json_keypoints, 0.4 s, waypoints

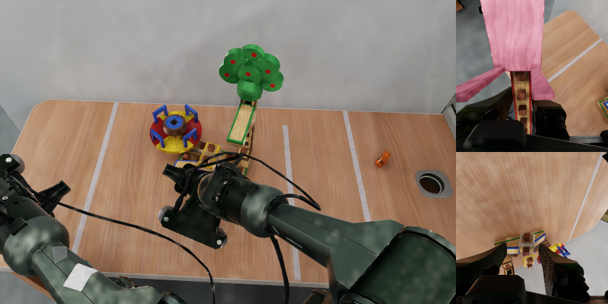R 241 39 93, 50 22 -84, 21 91 37, 57. L 120 322 145, 28 38 -88, 81 -59 0, 31. Camera -112 -31 712, 58 3 -81, 6 -100 0
{"right": {"points": [180.8, 12.4, 192.9, 232.9, 4.3, 78.4, 248.8, 74.4, 106.8]}, "left": {"points": [86.6, 275.9, 250.8, 140.5, 306.7, 145.0, 98.9, 336.8, 145.0]}}

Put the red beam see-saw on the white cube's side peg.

{"right": {"points": [203.3, 21.0, 163.7, 253.6, 18.4, 48.0, 270.5, 87.5, 80.1]}, "left": {"points": [86.6, 276.0, 251.0, 127.9, 316.0, 145.2, 111.7, 327.7, 145.2]}}
